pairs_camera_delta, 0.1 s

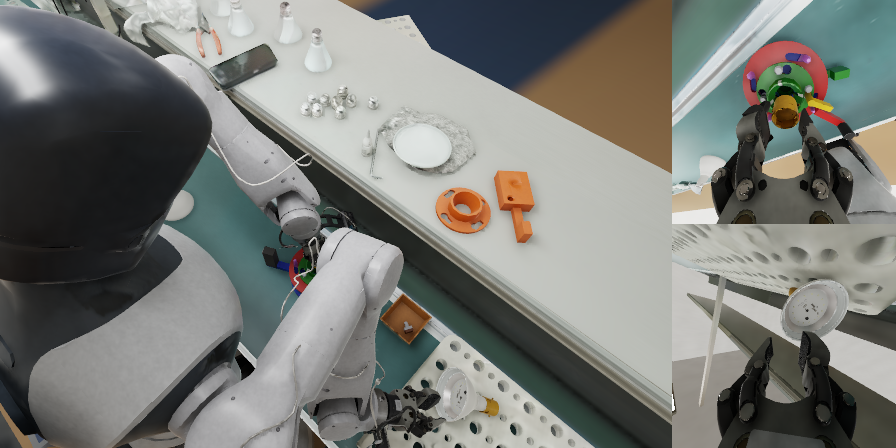R 219 403 839, 90 24 38, -17 -61 77, 36. L -51 86 1029, 13 48 87, 24 83 -50, 36. Camera 1065, 0 -52 -85

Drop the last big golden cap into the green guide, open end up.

R: position x=+0 y=+0 z=+0 rotation rx=+0.0 ry=-0.1 rz=-0.1 grip=+1 | L: position x=+0 y=+6 z=+9 rotation rx=-0.1 ry=+0.0 rz=+0.0 grip=-36
